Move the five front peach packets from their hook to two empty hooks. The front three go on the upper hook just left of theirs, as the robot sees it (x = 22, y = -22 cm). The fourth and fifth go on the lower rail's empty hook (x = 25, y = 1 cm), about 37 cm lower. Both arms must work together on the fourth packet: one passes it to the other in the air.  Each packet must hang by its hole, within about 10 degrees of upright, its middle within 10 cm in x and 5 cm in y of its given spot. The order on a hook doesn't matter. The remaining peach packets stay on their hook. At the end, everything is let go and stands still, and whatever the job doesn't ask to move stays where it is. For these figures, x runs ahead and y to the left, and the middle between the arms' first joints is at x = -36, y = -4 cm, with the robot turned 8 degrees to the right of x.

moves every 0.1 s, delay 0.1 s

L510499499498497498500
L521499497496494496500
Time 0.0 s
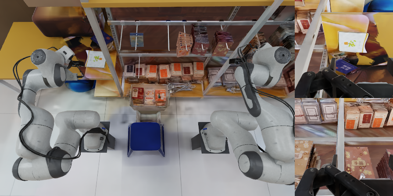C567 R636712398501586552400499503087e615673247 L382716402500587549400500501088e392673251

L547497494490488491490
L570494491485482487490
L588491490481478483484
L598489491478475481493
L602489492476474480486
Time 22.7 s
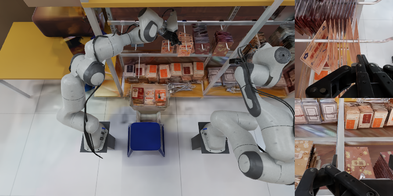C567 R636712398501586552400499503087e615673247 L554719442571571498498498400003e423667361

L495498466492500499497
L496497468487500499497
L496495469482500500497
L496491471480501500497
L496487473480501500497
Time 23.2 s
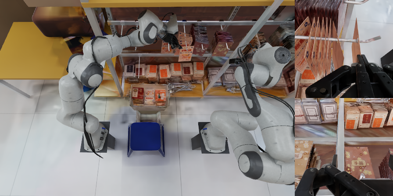C567 R636712398501586552400499503087e615673247 L554719433571570490499486401003e422665358

L496482478482500499497
L497479480483500499497
L497476479486501499497
L496474477488501498497
L485475478493500498497
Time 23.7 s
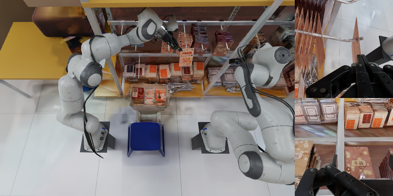C567 R636712398501586552400499503087e615673247 L553716426570568477500467405003e421664358

L473476479496499498497
L453480484500496500497
L435485487503493501497
L426492491505492502497
L422498494506492503497
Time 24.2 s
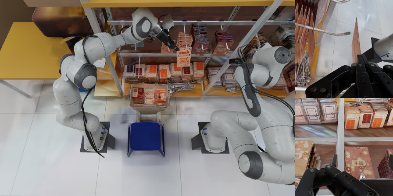C567 R636712398501586552400499503087e615673247 L545710423571566476503463407003e416659352

L434505499505493503497
L447509503504495502497
L466509503503498501497
L480508502
L490504499
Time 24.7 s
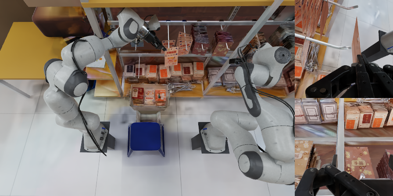C567 R636712398501586552400499503087e615673247 L526711424570570483512466407003e409651340

L494500498
L495498497502501498497
L496497498502501497497
L496496498502501497497
L496496498502500497497
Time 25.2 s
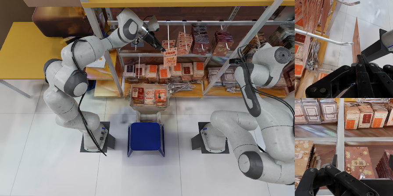C567 R636712398501586552400499503087e615673247 L525713424570570483511466407003e409651339

L495497498
L496497498
L498498498
hold
hold
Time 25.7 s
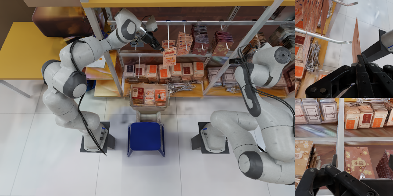C567 R636712398501586552400499503087e615673247 L523712424571569484510467406003e408650338

L502501501
L502501502
L501501502
L501500502
L501500502
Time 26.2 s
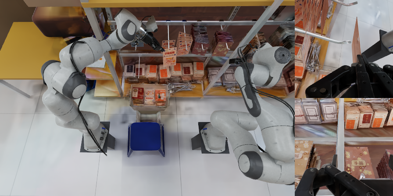C567 R636712398501586552400499503087e615673247 L523712423571569485511468406003e408650337

L502500501
L502500501
L502500501
L501501502
L501502503
L501505506
L501508509
L501511512
L502513514
L502513516
L503513517
L503511520
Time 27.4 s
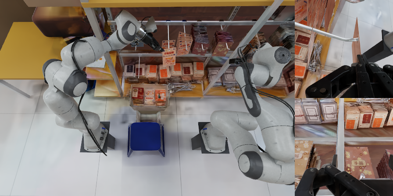C567 R636712398501586552400499503087e615673247 L523716426572568485512467406003e408651340

L503510522
L503508525503502501497
L502506528506502502497
L502505530513502502497
L503504531518501501497
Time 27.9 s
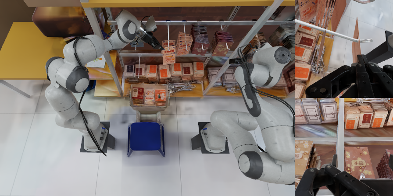C567 R636712398501586552400499503087e615673247 L523719433572568487511470405003e409653345

L503504530521501501497
L504504526523501502497
L503505520520501502497
L502505514516501502497
L500505508510501503497
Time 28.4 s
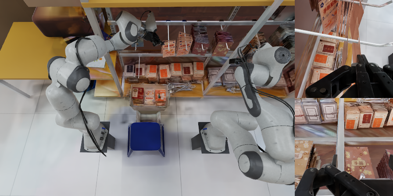C567 R636712398501586552400499503087e615673247 L524719443573568503512493401003e409654346

L499505503506501503497
L498504501503501503497
L498504500502501503497
L499504499502501503497
L499504499502501503497
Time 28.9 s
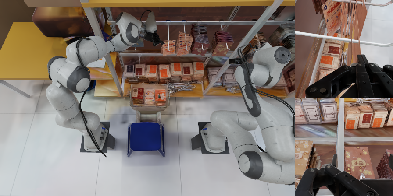C567 R636712398501586552400499503087e615673247 L524719445573568507511498401003e410654346

L499503499502501503497
L499502500
L498501501
hold
hold
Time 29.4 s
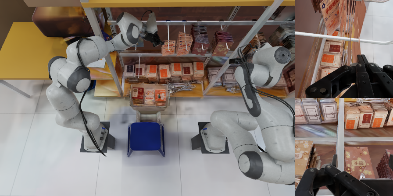C567 R636712398501586552400499503087e615673247 L524720445571570507510500400003e410654345

hold
hold
hold
hold
hold
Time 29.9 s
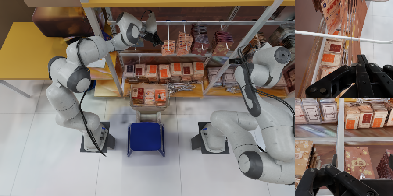C567 R636712398501586552400499503087e615673247 L524720445571570508510500401003e410654345

L500499499499500500514
L500499499499500500508
L499496499500500500508
L497494499
L496487498
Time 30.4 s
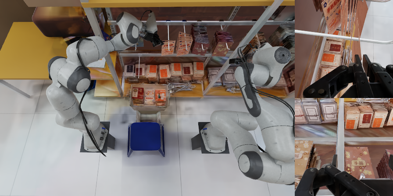C567 R636712398501586552400499503087e615673247 L524720445571570508511500401011e410653345

L496482498499502500500
L510478497499504500500
L525477497499507500500
L546481495499509500500
L562487494498510499500
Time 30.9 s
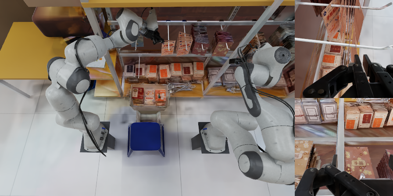C567 R636712398501586552400499503087e615673247 L526713444570571507508501400012e411653345

L570497495498509498500
L571504498497508498500
L559512503497506498500
L547515507497504498500
L531514510497502498500
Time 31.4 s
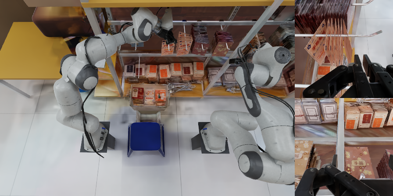C567 R636712398501586552400499503087e615673247 L547711439570571501500502400012e418660353

L519511511
L511506510
L507502508
L505501507
L505501506
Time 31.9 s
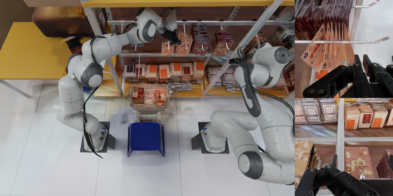C567 R636712398501586552400499503087e615673247 L552715441571571499499500400012e422664357

L504502504
L503502503
L502502501
hold
hold
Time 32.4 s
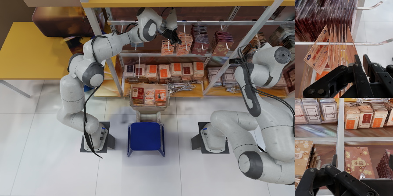C567 R636712398501586552400499503087e615673247 L553715443572570499499499400012e423666359

L499499498
L499499498
L499499498
L498499499
L498499499
L498499499
L498499499
L498501499
L498502499
L498504499
L498507499
L498510499499500501500
L498512499
L498512500
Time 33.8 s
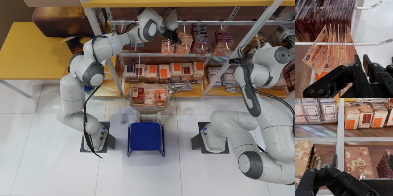C567 R636712398501586552400499503087e615673247 L554716442571570498498499400012e423666359

L498511501
L498509501
L498507501
L498506501
L498505502
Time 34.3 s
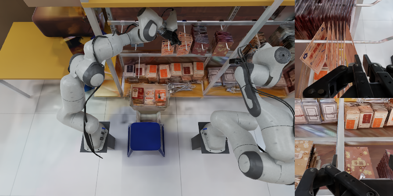C567 R636712398501586552400499503087e615673247 L554717442571570497498498400012e423666359

L498505502
L499505502
L499503502
L500502502
hold
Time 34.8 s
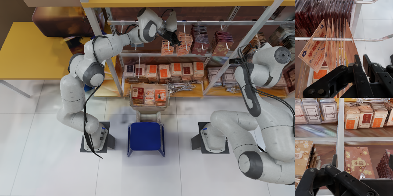C567 R636712398501586552400499503087e615673247 L553719442570571497498497400012e423666359

L501499501
hold
hold
hold
hold
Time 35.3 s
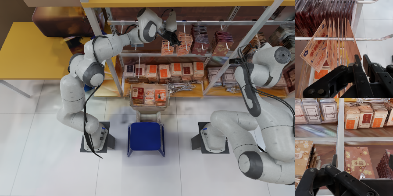C567 R636712398501586552400499503087e615673247 L553719443571571498499498400012e423666359

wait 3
L501499499499500500488
L501499499499500500488
L501499499499500500490
hold
hold
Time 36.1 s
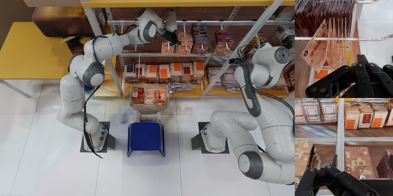C567 R636712398501586552400499503087e615673247 L553719443571571498499498400003e423666359

hold
L501499498
L500498497500500499497
L500498492501500499497
L499498487
L497498480501500500497
L495499475499500500497
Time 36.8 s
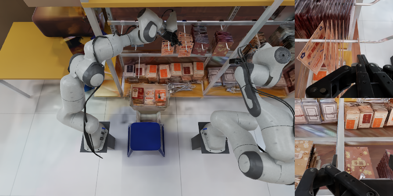C567 R636712398501586552400499503087e615673247 L554719441572570497499497400003e423666359

L495499472494500500497
L495499472489500501497
L495497473485500501497
L495495474482501502497
L495490477482500502497
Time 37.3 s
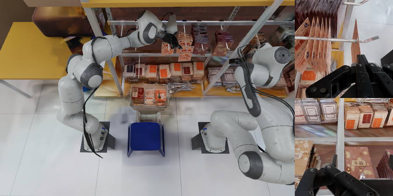C567 R636712398501586552400499503087e615673247 L554719433572569490498487401003e422664357

L496485481482500502497
L496482482483500501497
L497482483484500501497
L495481483488500501497
L492481483491500501497
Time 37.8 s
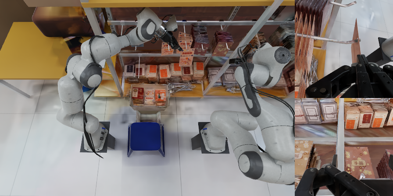C567 R636712398501586552400499503087e615673247 L553714426571566477498468405003e421663357

L479482484495499501497
L465483484497498502497
L446489488500495503497
L432494490503492505497
L425500493504492506497
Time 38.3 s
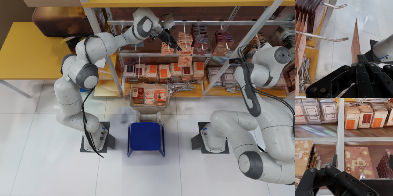C567 R636712398501586552400499503087e615673247 L548708422573564475500463407003e417659352

L424505496505491506497
L437510500505493505497
L449514504504495504497
L467514505503498503497
L480513505
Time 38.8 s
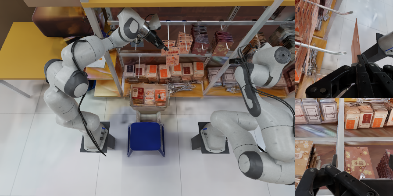C567 R636712398501586552400499503087e615673247 L527709423572568483510466406003e409651339

L489509503
L493505501
L494502501
L495501501
L495501501
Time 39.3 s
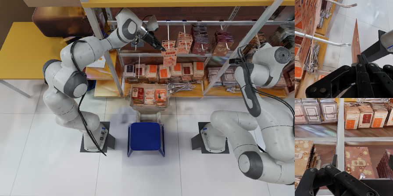C567 R636712398501586552400499503087e615673247 L525711424571569483510467406003e409650338

L496501500
L497500500
L498499499
hold
hold
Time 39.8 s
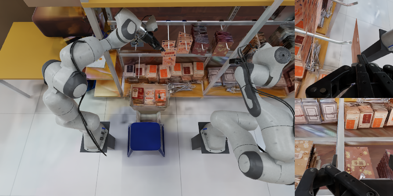C567 R636712398501586552400499503087e615673247 L523711424571569484510468406003e408650338

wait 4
L501501502
L500502503
L500505506
L500507510
L501510513
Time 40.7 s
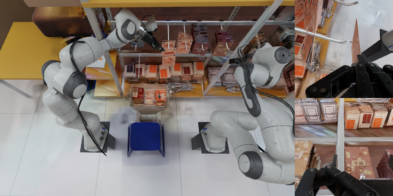C567 R636712398501586552400499503087e615673247 L523712424571569485511468406003e408650337

L502512515
L504514517
L505515518
L505514522
L505513525
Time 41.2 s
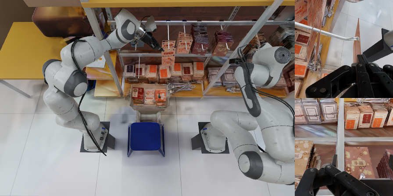C567 R636712398501586552400499503087e615673247 L522715427571569485511468406003e408651339

L506510528504501500497
L506508530509501500497
L506506530519501500497
L507504529526501500497
L506503523525501500497
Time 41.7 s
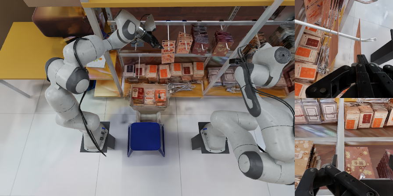C567 R636712398501586552400499503087e615673247 L522718436572569493511477403003e409652343

L505504513522502501497
L502503504514502502497
L501502499508501502497
L501501497504501502497
L501501497503501502497
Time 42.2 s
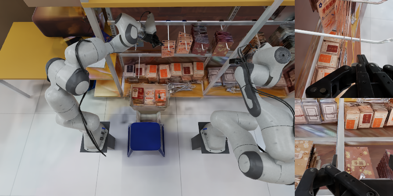C567 R636712398501586552400499503087e615673247 L523719442572569507511498401003e410652342

L502501497
L503501497
L503501497
L502501498
hold
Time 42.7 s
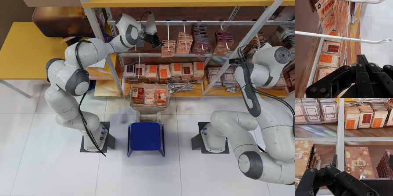C567 R636712398501586552400499503087e615673247 L523719441572569507510500401003e410652341

hold
hold
hold
hold
L499500500499499500514
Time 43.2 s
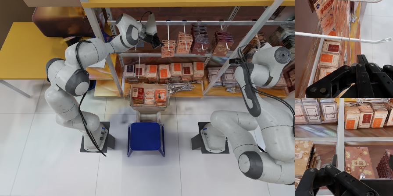C567 R636712398501586552400499503087e615673247 L523719441571570508510501400003e410652341

L499500500499499500509
L498497500499500500508
L496495500
L494489500
L492484500
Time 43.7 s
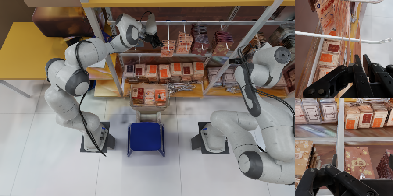C567 R636712398501586552400499503087e615673247 L523718441571570508511500401012e410652341

L501481502499503500500
L511480503499505500500
L529482508498507500500
L546486513498509500500
L560493519497510499500
